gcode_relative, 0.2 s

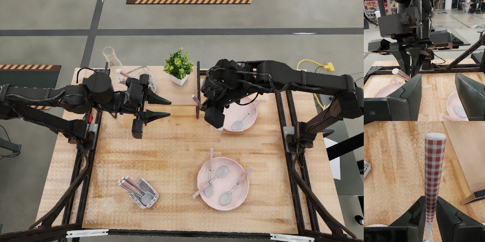R 43 -46 269, 1 61 -79, 96 -23 -17, 9. L -3 71 352, -3 -98 -19, -100 3 1, 33. Camera -271 9 910, 38 3 -92, 2 -100 -2

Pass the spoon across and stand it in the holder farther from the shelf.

T1 G91 G1 X-29.2 Y16.9 Z25.1 A5.5 B-7.3 C7.9 S0.0
T2 G91 G1 X2.0 Y-37.1 Z-5.1 A-0.6 B-0.1 C0.8 S34.2
